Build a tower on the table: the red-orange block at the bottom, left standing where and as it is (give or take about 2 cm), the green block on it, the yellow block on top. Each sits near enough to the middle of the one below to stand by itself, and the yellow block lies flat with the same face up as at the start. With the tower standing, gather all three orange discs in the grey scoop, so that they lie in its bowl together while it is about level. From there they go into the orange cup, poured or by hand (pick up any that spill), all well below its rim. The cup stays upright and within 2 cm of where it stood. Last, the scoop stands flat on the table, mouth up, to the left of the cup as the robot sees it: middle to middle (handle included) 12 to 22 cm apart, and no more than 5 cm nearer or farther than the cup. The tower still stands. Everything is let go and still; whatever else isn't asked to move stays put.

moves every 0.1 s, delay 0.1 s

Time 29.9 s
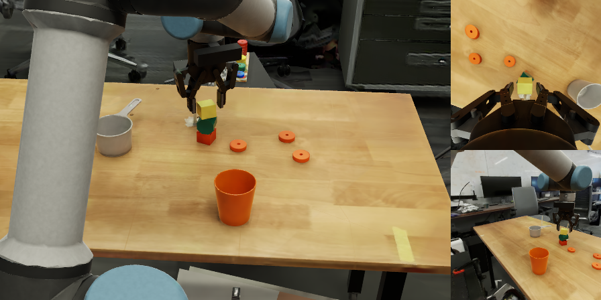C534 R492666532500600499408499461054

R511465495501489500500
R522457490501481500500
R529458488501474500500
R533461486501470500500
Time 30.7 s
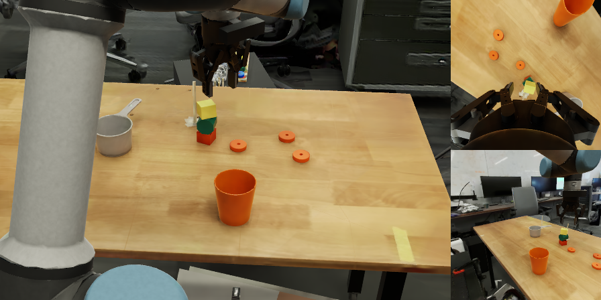C534 R500652529500600499423499437054

R504495499
R503496499
R502497499
R501498499
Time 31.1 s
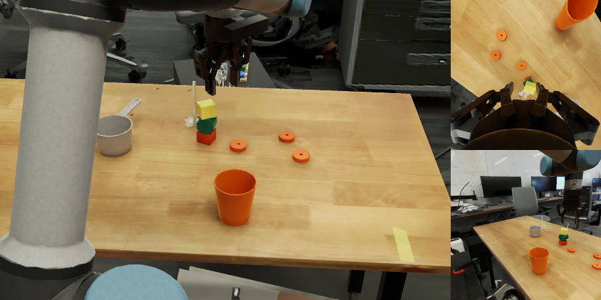C534 R501651529500600500425500434054

hold
hold
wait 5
R506516500
R518551496499498500500
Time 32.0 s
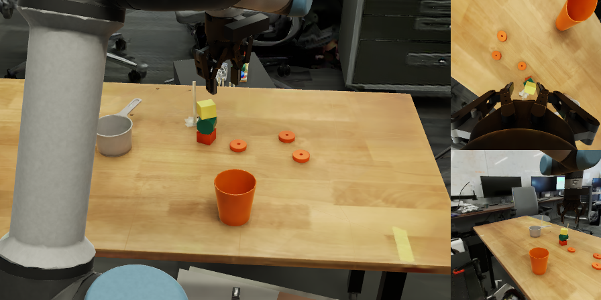C534 R501651528500600500425500434054

R529583489499497500500
R531592485499496500500
R525574486499497500500
R517550489
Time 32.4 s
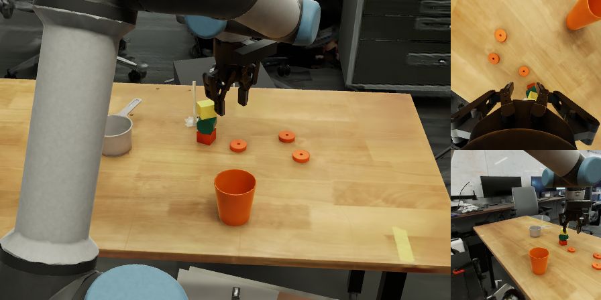C534 R506665527500600500426500433054

R510529493
R505516496
R503509498
R502505499
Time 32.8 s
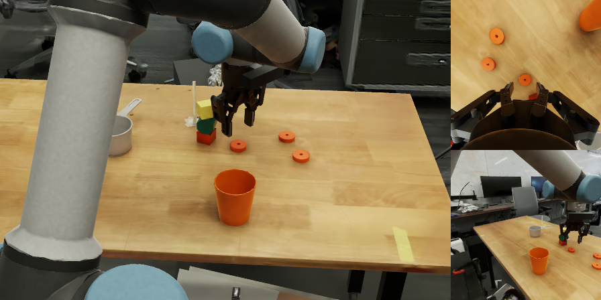C534 R509674525500600500427500432054

hold
hold
R500498501
R499497501
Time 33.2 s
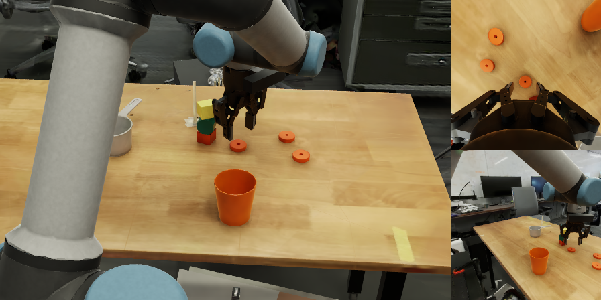C534 R510676525500600499427499432054

R499497501
R499497501
R499497501
R500497501
R500498501
R500498501
R499498501
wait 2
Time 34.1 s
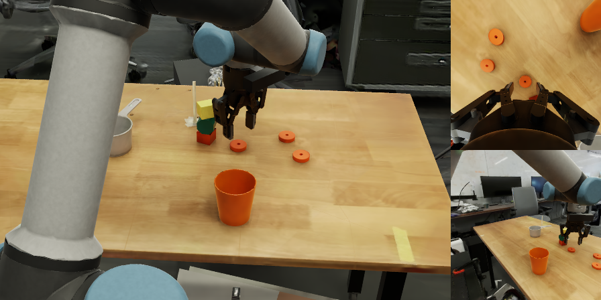C534 R510675525500600499427499432054

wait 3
R500505500
R500509500
R500514500
R500518499
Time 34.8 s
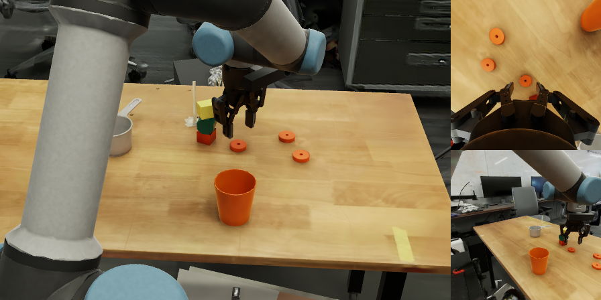C534 R510675525500600500427500432054

R499521498
R499523498
R499523498
R499522497
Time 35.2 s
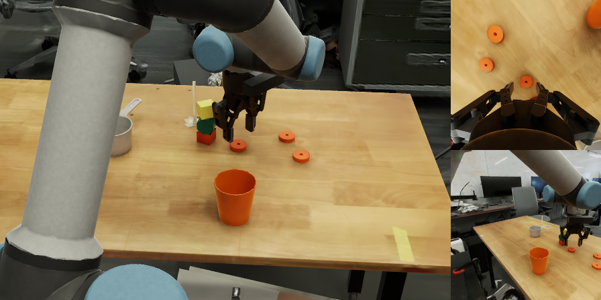C534 R510678526500600500427500432054

R499519497
R499517497
R499514497
R499511497
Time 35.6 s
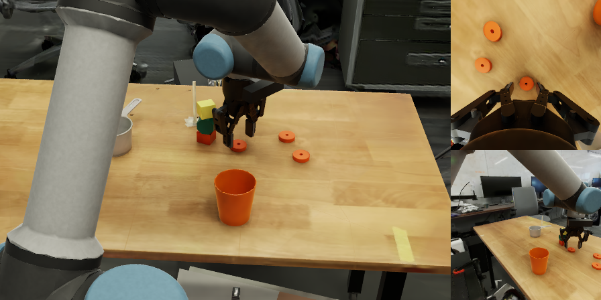C534 R510682526500600500427500432054

R499509497
R499508496
R499507497499500500460
R499505497500500500460
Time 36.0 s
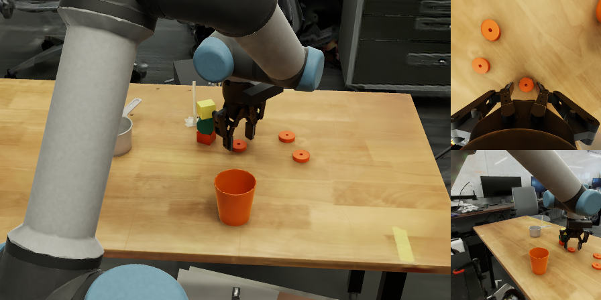C534 R510683525500600500427500432054

R500502498500500500460
R500500499
R500499500500500500460
R500499500500500500466
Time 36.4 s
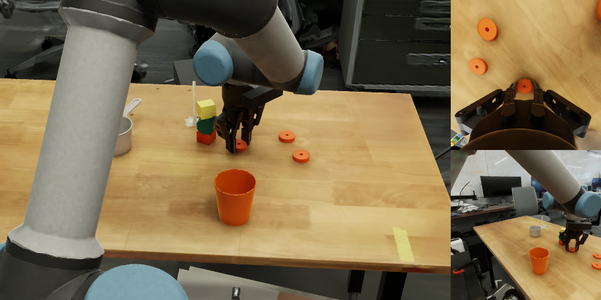C534 R510685525500600500427500432034

R500499500500500500466
R500499500500500500466
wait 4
R500495500
R500491500
R500482500
R500473500
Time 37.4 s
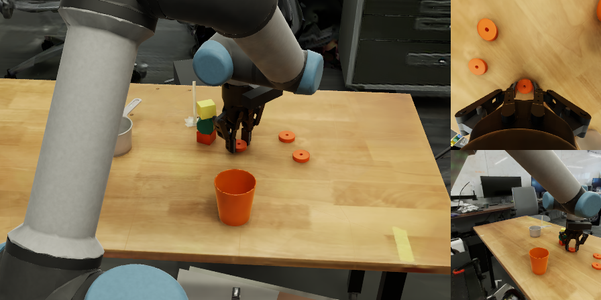C534 R510684525500600500427499432034

R499455500500501500490
R497440500501502500490
R485432495501505500490
R473429490501508499490
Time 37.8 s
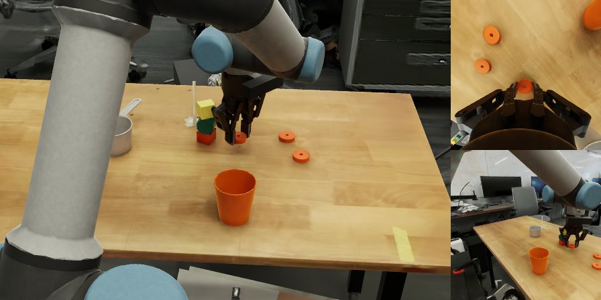C534 R509677524499600499426499432034

R460431484501510499490
R452434480501511499490
R453444479501512499490
R457453480501512500490
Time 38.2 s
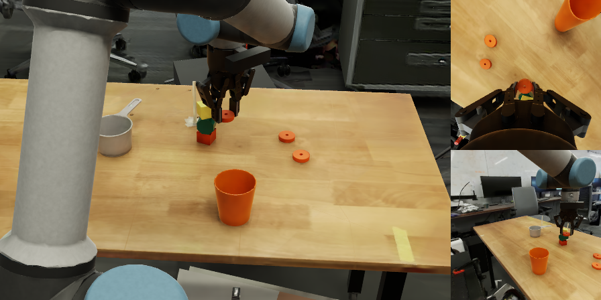C534 R501662520500600499421499438034

R470467485501510500490
R481478491501507500490
R489486495501504500490
R494490498
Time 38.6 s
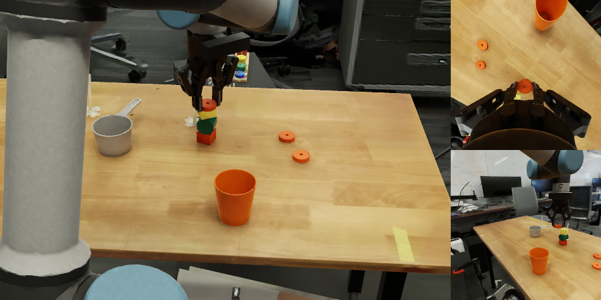C534 R493654516500600499416499445034

R497493499
R498494500
R499495500
R500496500
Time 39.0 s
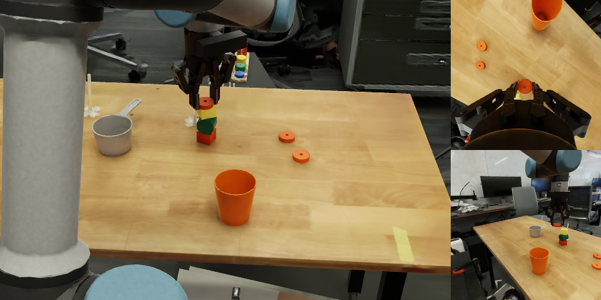C534 R492653516500600500416500446034

R500497500
hold
hold
hold
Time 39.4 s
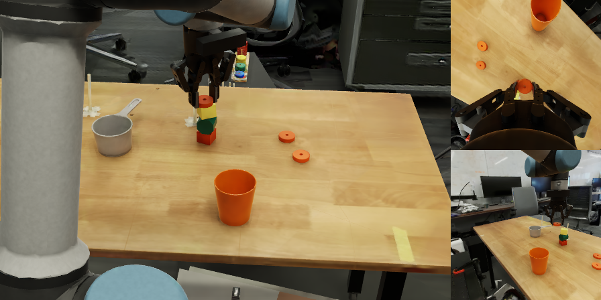C534 R492652516500600500416500446034

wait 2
R487504506
R452513516
R406525525
R364537529
R381532523
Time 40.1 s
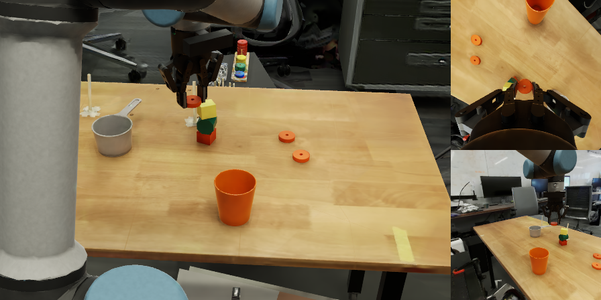C534 R482654519500600500416500446034

R373535517
R394530509
R422522505
R449515502
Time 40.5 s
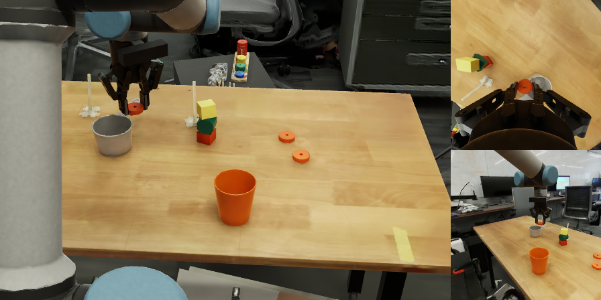C534 R452662523500600500416500446034

R472509501
R486506501
R494504501
R498503501
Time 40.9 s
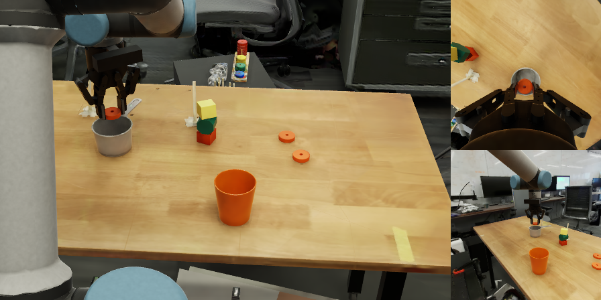C534 R443664523500600500416500446034

hold
hold
R503499500
R503499500
